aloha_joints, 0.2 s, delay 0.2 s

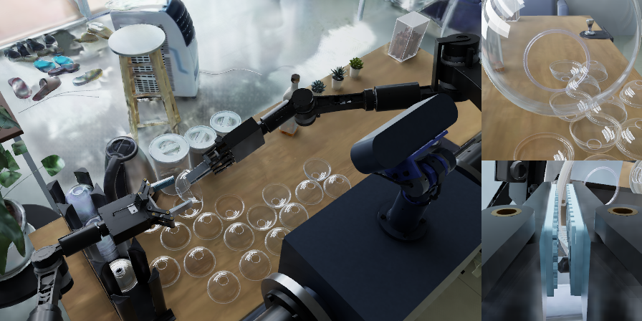R joints -17 55 -82 151 35 -4, 479 71 310, 12 94 -32, 14 -34 -93, 4. L joints 27 50 -55 5 -76 -64, 486 104 270, -5 -100 -6, -100 6 -1, 83. Camera -120 393 1114, 53 -42 -74, -62 -79 0
[0.464, 0.879, -0.953, 0.081, -1.330, -1.115, 0.98, -0.293, 0.951, -1.431, 2.636, 0.611, -0.065, 0.05]

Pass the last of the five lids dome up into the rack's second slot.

[0.465, 0.873, -0.971, 0.082, -1.313, -1.110, 1.00, -0.293, 0.951, -1.431, 2.636, 0.611, -0.065, 0.02]
